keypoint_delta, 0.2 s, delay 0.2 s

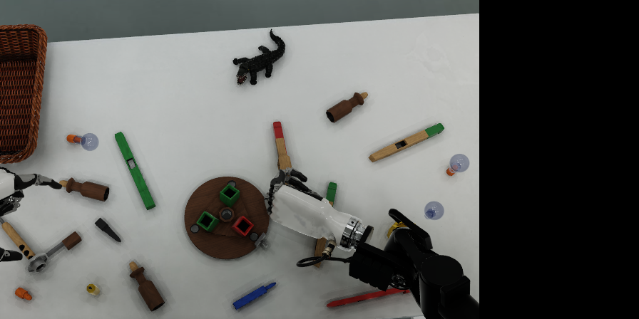R 84 916 322, -12 84 53, -99 -7 -11, 13, tips -66 120 166, -74 159 184, -68 118 134, -87 121 123, -107 124 112. L -278 715 194, 65 70 -28, 46 -7 89, 93, tips 27 92 187, 24 215 188, 38 127 148, 59 132 142, 80 135 135. Camera 931, 0 93 38, 100 0 0

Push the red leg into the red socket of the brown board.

R501499501487500499513501502i500501500
